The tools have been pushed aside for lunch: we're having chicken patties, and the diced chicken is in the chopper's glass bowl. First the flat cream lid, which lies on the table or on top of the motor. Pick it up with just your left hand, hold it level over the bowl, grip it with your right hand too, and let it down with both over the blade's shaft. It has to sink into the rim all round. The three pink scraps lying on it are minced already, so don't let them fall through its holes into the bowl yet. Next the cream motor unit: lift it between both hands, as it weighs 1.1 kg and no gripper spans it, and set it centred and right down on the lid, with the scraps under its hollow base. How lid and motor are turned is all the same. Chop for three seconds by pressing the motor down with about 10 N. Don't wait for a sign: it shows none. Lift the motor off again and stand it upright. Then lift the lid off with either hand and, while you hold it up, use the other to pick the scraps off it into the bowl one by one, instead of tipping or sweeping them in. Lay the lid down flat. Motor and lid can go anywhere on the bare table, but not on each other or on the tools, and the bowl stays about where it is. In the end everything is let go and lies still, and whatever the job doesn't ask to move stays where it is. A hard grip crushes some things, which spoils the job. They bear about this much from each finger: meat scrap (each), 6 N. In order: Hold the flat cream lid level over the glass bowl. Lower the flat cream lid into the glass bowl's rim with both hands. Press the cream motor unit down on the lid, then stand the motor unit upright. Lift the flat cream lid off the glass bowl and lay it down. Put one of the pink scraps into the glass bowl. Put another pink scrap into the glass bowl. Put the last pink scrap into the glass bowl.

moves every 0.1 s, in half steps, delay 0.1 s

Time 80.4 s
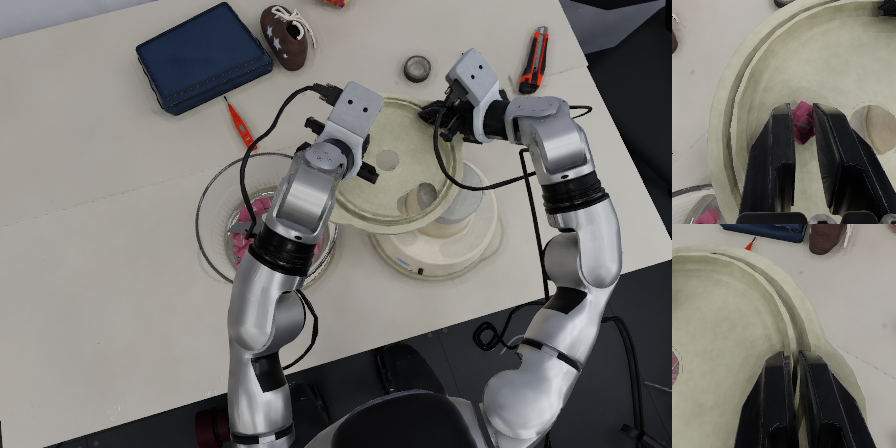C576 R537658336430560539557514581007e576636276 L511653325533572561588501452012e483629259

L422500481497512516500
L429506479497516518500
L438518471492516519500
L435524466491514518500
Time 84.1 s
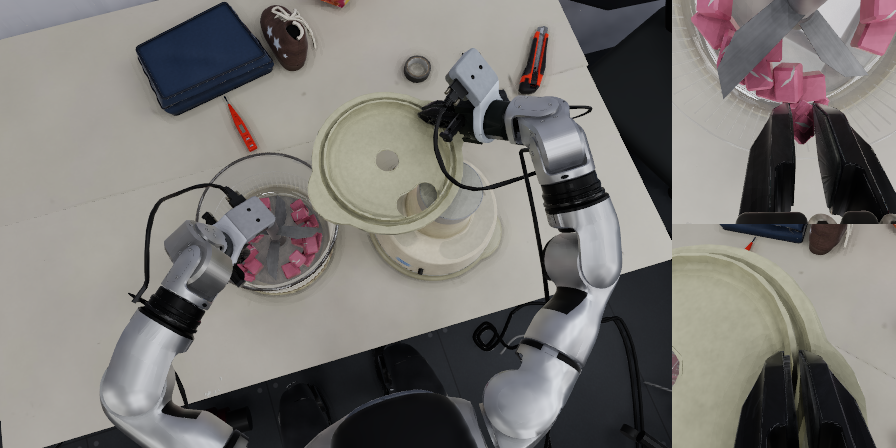C576 R537658336430560539557514581007e576636276 L466685290514598514569501427012e450635242

hold
hold
hold
hold
L501500498500500500509
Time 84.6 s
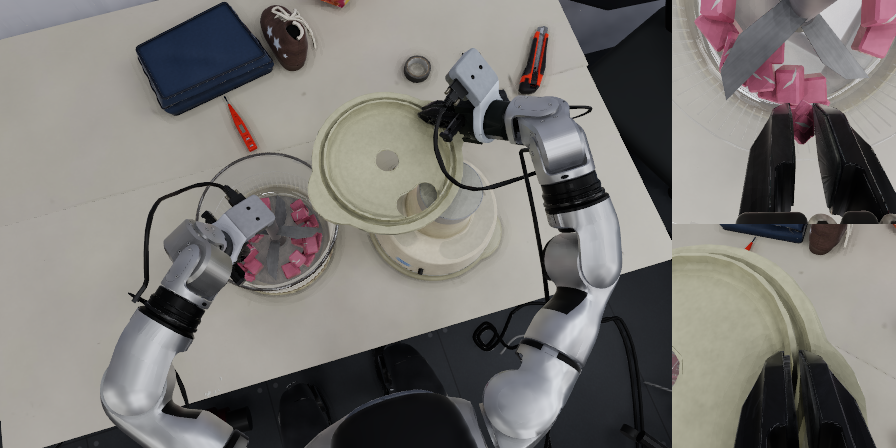C576 R537658336430560539557514581007e576636276 L467685290514598515569501428012e450635242

L501500498500500500509
L500500500500500500505
hold
hold
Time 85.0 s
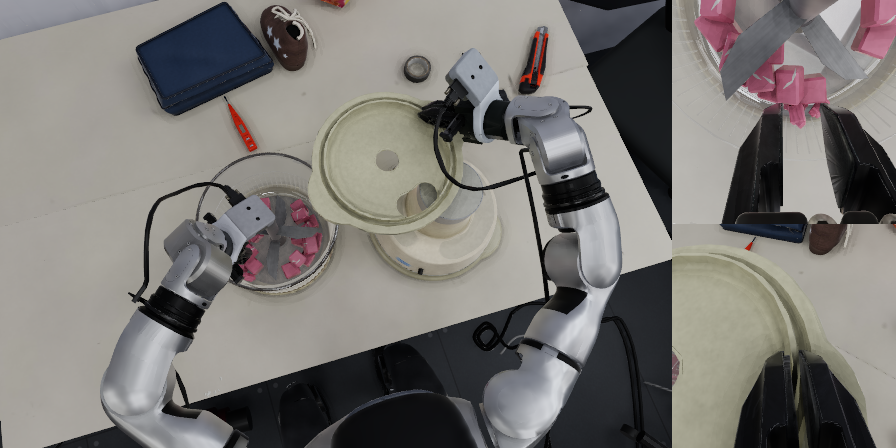C576 R537658336430560539557514581007e576636276 L467685290514598515569501428020e450635242

hold
R511492505500508500495 L499482498
R522484511500518500495 L497462495
R535474517500526500495 L493438494
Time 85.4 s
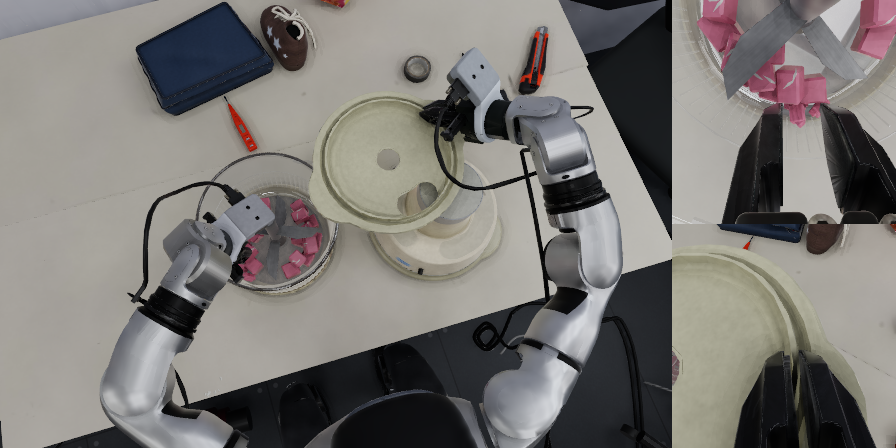C576 R538658336432560541559513579007e577636276 L467683290515598515569501428020e451634242

R539466518501530502495 L490428491
R531472513499524502495 L488444492
R535470515499526502495 L486446492498498499500
R542466519499532502495 L488438492501498498500
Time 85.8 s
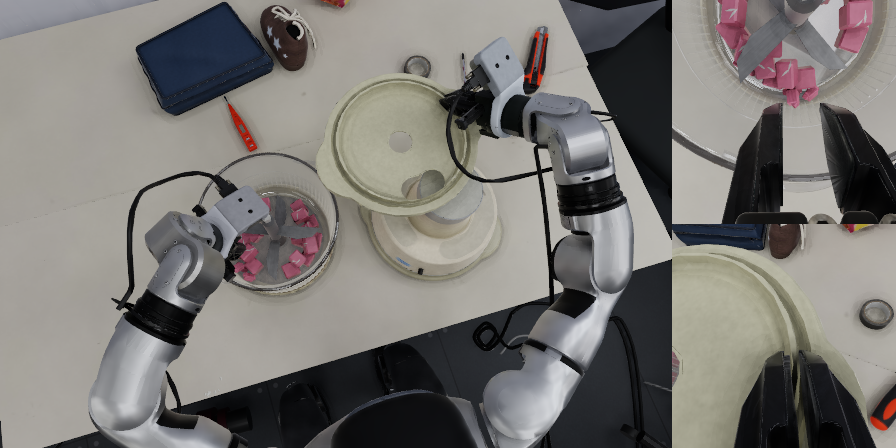C576 R545654339439560552572513569007e578634275 L467671289516598515568500427020e451627240

R535474515499526502495 L488450497
R537474515499528502495 L488464497506498493540
R544470519499532502495 L488466497510496488540
R556462523499538502495 L492462500520496481540
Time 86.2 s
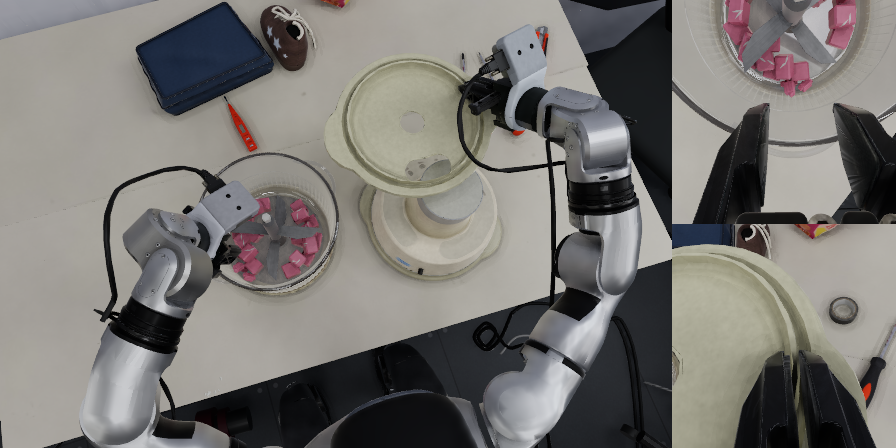C576 R551649342449560562582513555007e578631274 L465663288519597517569500428045e451624237

R560466522499540502495 L499466502526498476529
R569480512498542499495 L502472501527500472516
R576488504498542499495 L505474504526502474505
R576494491498536501495 L505476504523502480500
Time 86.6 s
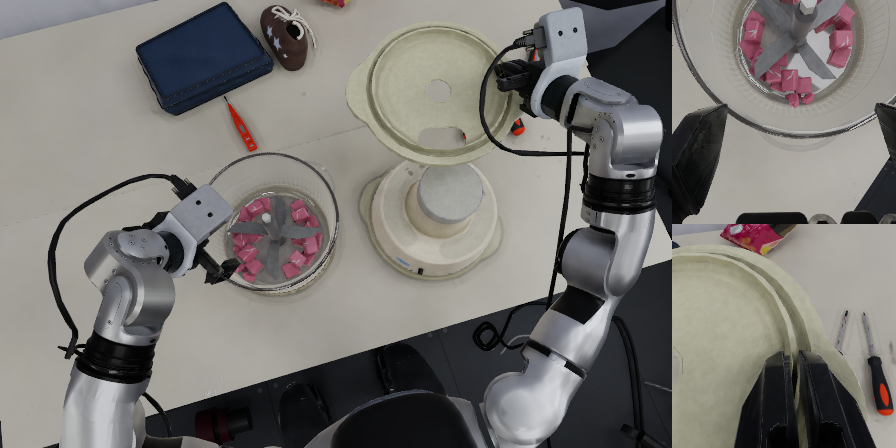C576 R563643344466560573594513533007e578628274 L463658287531590531572500430082e447625231

R574500482499532502495 L508480502517502484500
R555502483500524500495 L506486502512502489500
R551496482502522501495 L506494502506502493500
R558494482502524501495 L504498501
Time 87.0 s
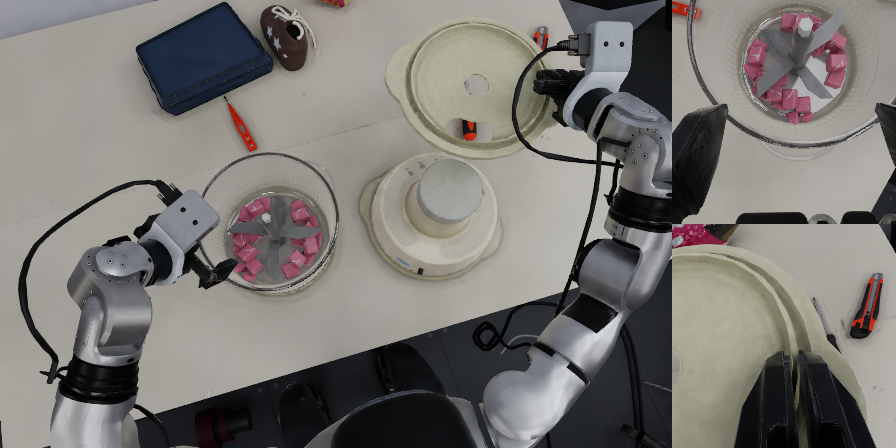C576 R577644342482561577598514513007e583630270 L463655287538583540572500430083e445626227

R558498482502524501495
R556500481502524501495
R563500479504526501495
R556498481504522501495
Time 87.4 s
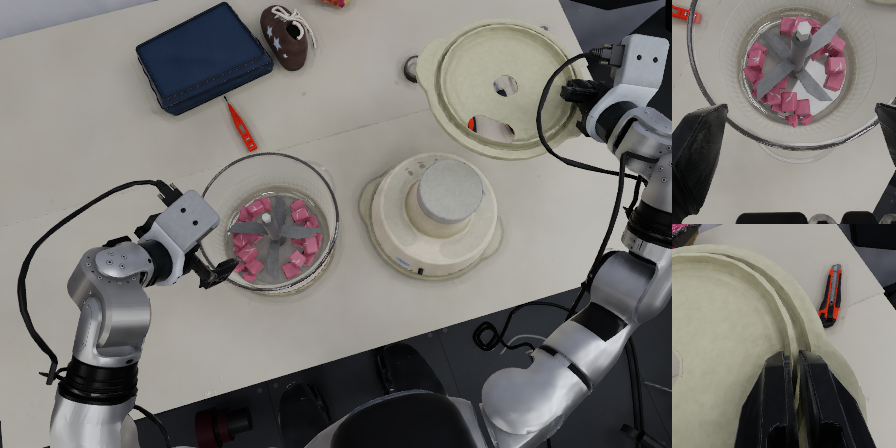C576 R588645338495561579599513496007e587633267 L463655288539583540571500430083e445626227

R550504479506520502495
R552516474504520501495
R545514474504518501495e528514462
R532508476510512503495
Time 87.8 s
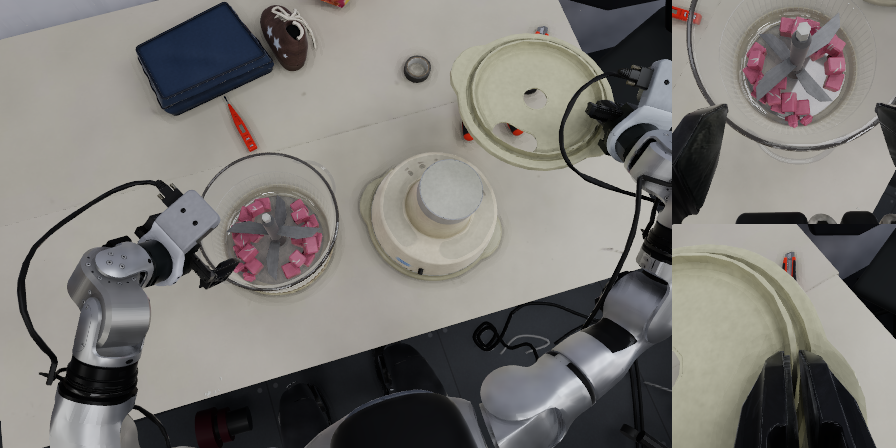C576 R599650332507563577598512481007e592636261 L463655288539583540571500430083e445626227

R531520472510512503495
R530524469508512500495
R527512472514512502495e512558474
R534520470512512501495e507564475
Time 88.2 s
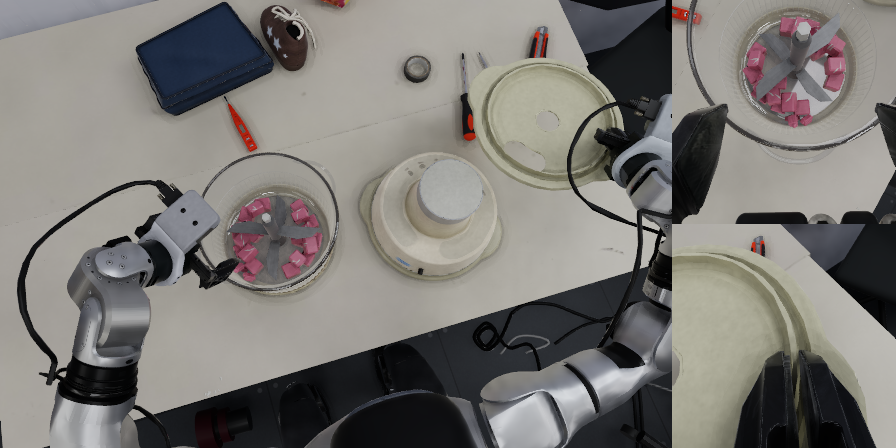C576 R605658326513563577596513473007e597642254 L463655288539583540571500430083e445626227

R546532464506514495495
R553536461504516493495
R547538462504516495495
R546538464504516495495
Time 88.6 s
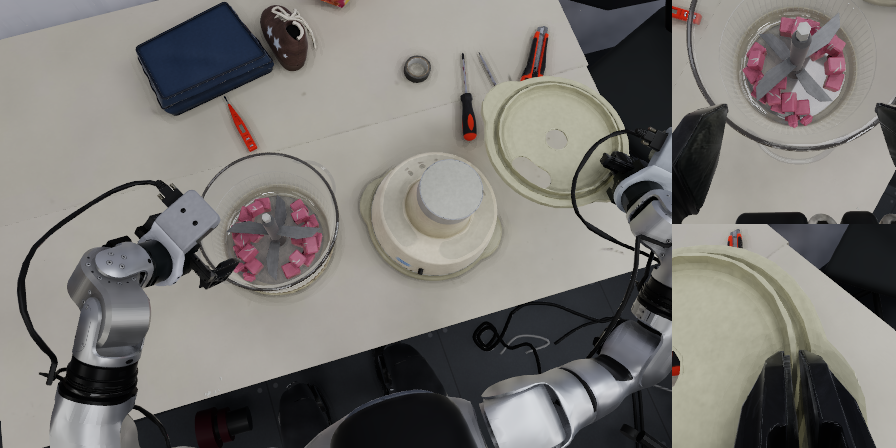C576 R612667319518562577593515466007e598653248 L463655288539583540571500430083e445626227

R546536464504514495495
R549542462504514495495
R547542462504514495495
R547542462502516494495
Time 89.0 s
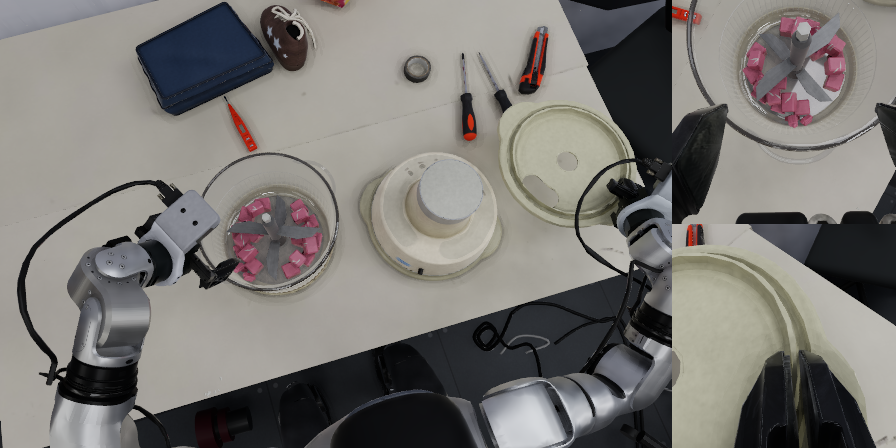C576 R619676312524562575590516458007e598659241 L463655288539583540571500430083e445626227

R549544460502516494495
R549544460502514494495
R547548462500514492495
R546552464500514492495
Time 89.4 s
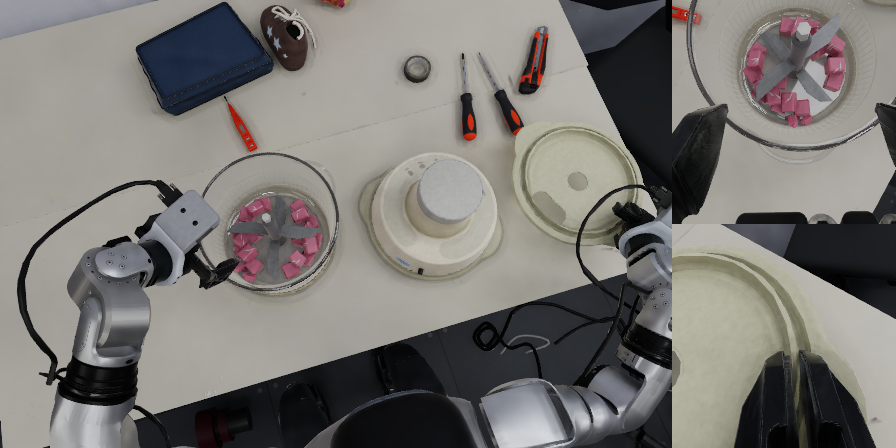C576 R626685305530561573585516451007e597664234 L463655288539583540571500430083e445626227

R539548468498512493495
R528548475497508495495
R520546483497504495495
R517546484495502494495
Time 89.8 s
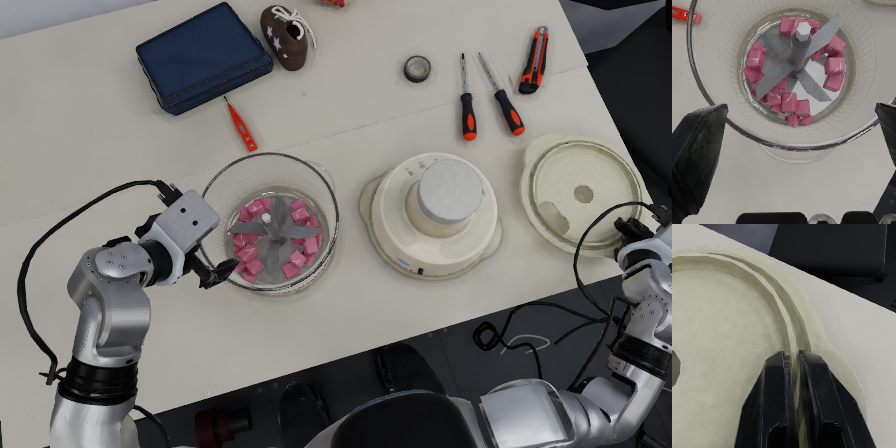C576 R631694301535560572582517446007e595667231 L463655288539583540571500430083e445626227

R512530489497502495495
R509526492
R506524493
R506524493495500494495
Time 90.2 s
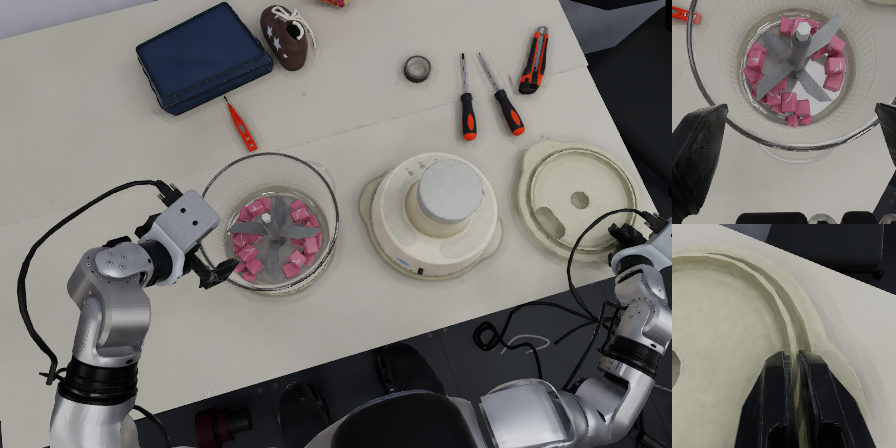C576 R632699301536560572582517445007e593669231 L463655288539583540571500430083e445626227

R507520492495500494495
R505518491497498495495
R505518491
R504520493
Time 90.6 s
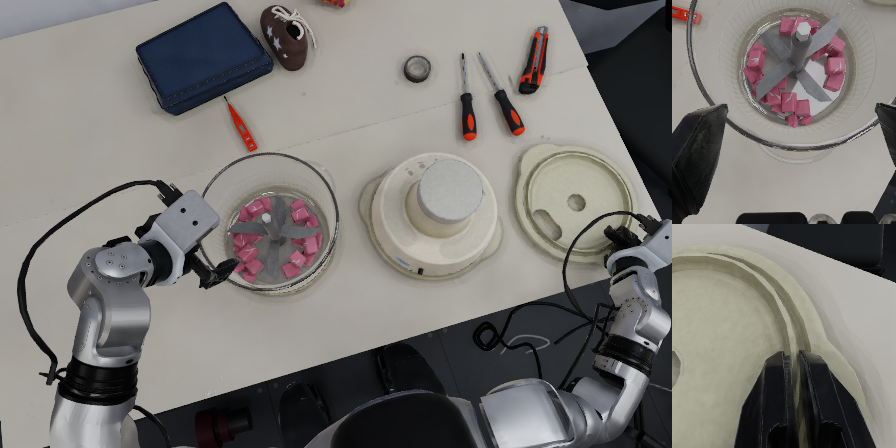C576 R632703301536560572582516445007e593670231 L463655288539583540571500430083e445626227

R506516493495500494495
R506510493495500496495
R505508491495500496495
R503506488495500496495
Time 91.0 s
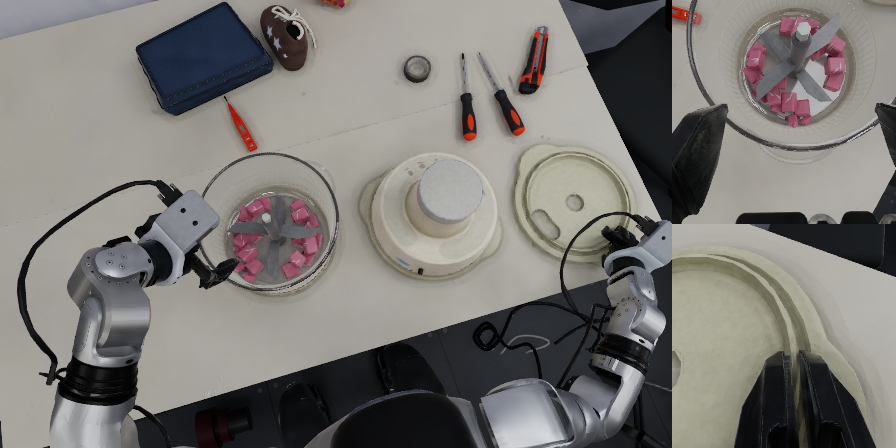C576 R632704301537559572582517445007e592670232 L463655288539583540571500430083e445626227

R503506488495500496495
R503506488495500496495
R502506492
R502504492
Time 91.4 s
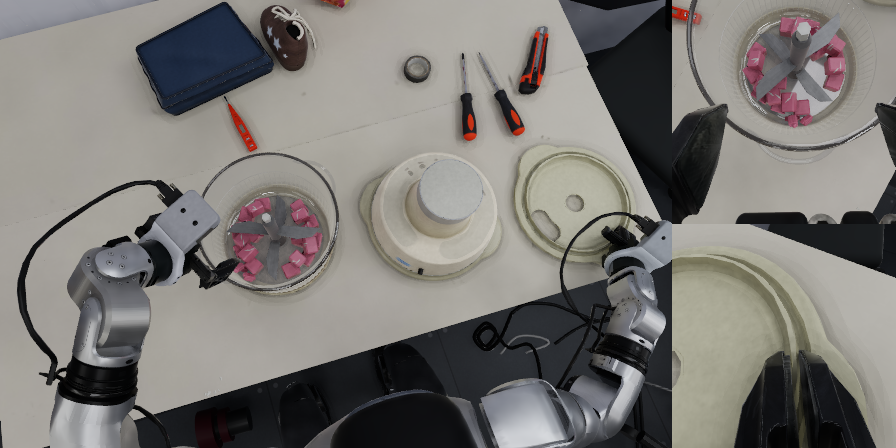C576 R632704301537559572582516445007e592670232 L463655288539583540571500430083e445626227

R502504494
R502504494
R501504496
R499504498
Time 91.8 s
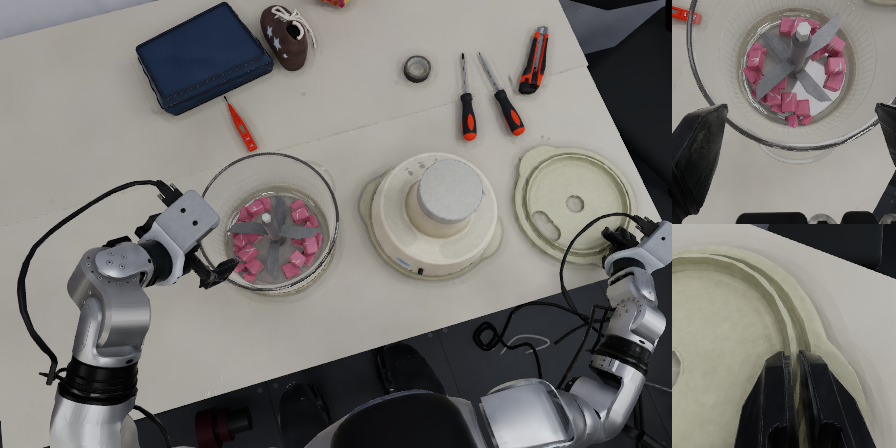C576 R632704301537559572582515445007e592670231 L463655288539583540571500430083e445626227

R499504498
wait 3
R501500498498500501514
R501498498498500501509
R500498500500500500505
hold
R501488498
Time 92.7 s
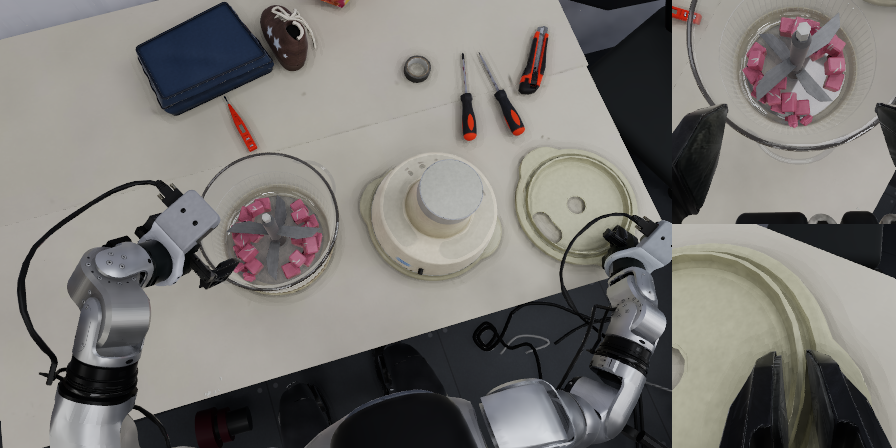C576 R632704301537559572583514445015e593670231 L463655288539583540571500430083e445626227

R501478498
R500462500
R499444504
R494426505506498500540
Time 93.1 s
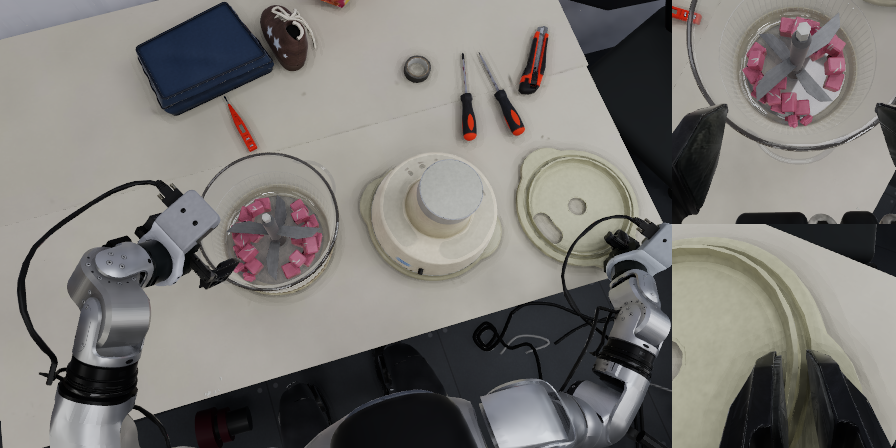C576 R632703298538562569582512444015e593669230 L463655288539583540571500430083e445626227

R491420502508498500540
R487416494508498502540
R486414492508498502536
R485422494508498500524
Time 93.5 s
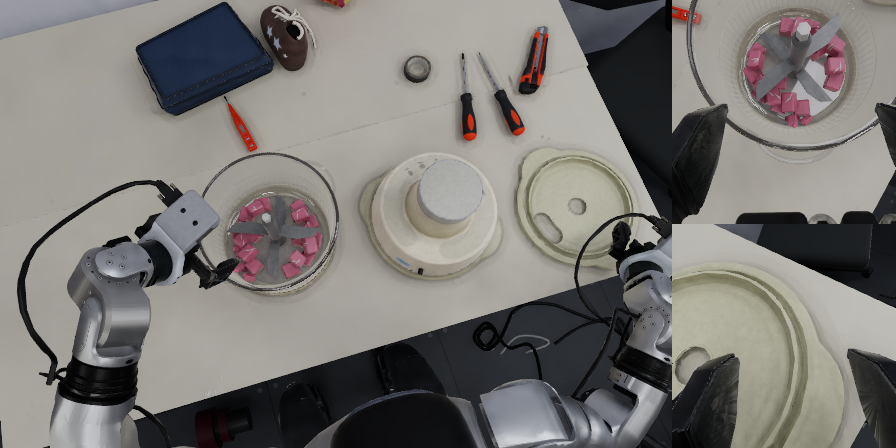C576 R631692296538562569582512444067e595666227 L463655288539583540571500430083e445626227

R487434496508498500509
R491454502508498500500
R496470505508498500500
R500480508508498500500
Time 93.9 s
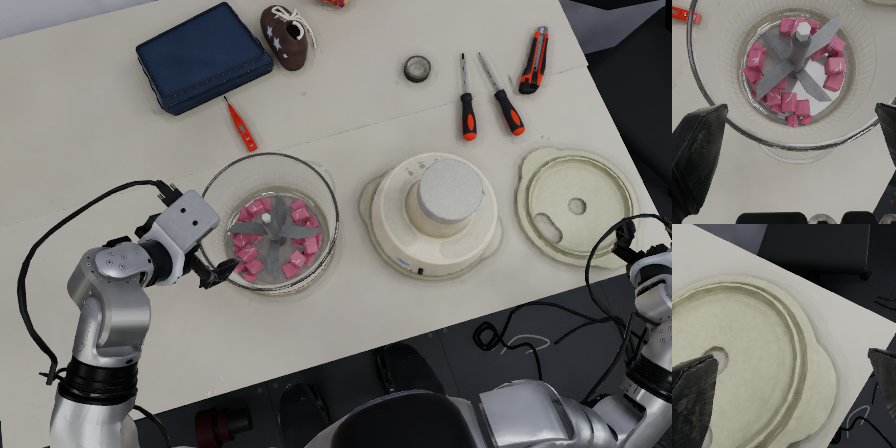C576 R629685294538562569582512444083e596664225 L463655288539583540571500430083e445626227

R500482508506500500500
R500482508506500500500
R500482508506500500500
R498486508
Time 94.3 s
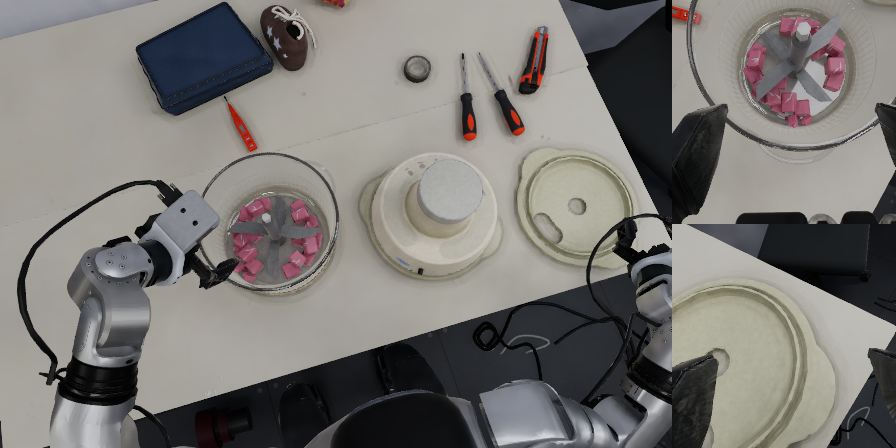C576 R630684294538561569582513444083e596664225 L463655288539583540571500430083e445626227

R498490506
R499494504
hold
hold
